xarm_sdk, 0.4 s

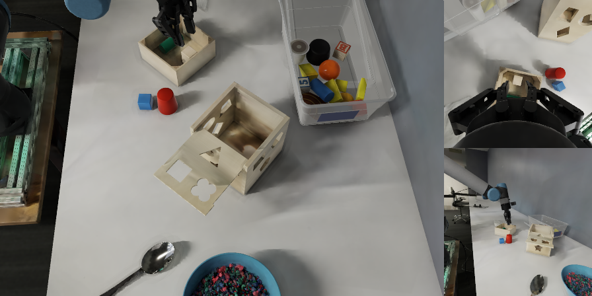R 492 72 100, 19 -20 -96, -55 -83 7, 40. Camera 542 -604 841, 2 45 -89, 100 -6 -1
arm.set_servo_cartesian([492.0, 72.4, 99.5, 176.1, -15.4, -32.6])
arm.set_gripper_position(400)

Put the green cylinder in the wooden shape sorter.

arm.set_servo_cartesian([485.4, 81.3, 93.9, 175.9, -3.3, -3.8])
arm.set_gripper_position(399)
